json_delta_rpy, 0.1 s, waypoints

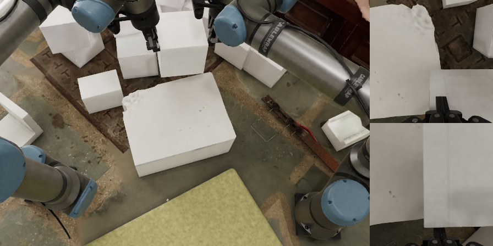R 401 -34 349, -4 16 -99, 97 26 1, 0. L 355 124 353, 4 -17 -99, 96 27 0, 0. Camera -253 -13 1106, 44 3 -90, 11 -99 2

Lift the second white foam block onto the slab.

{"right": {"position": {"x": -10.4, "y": 0.0, "z": -2.4}, "rotation": {"roll": 0.2, "pitch": 0.5, "yaw": 0.4}}, "left": {"position": {"x": -9.1, "y": -4.7, "z": -2.8}}}
